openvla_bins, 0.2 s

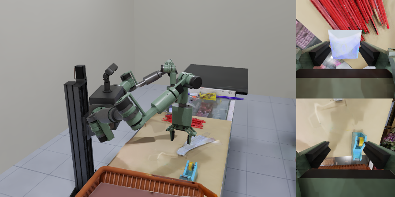R 163 217 1309, 0 94 34, 91 14 -38, 74. L 186 89 2038, 0 94 34, -87 16 -47, 64. Base. Head 0 41. Camera 835, 0 -94 -34

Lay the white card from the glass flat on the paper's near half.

128 128 128 128 128 128 254 110 143 85 128 128 128 193 128 128 128 128 128
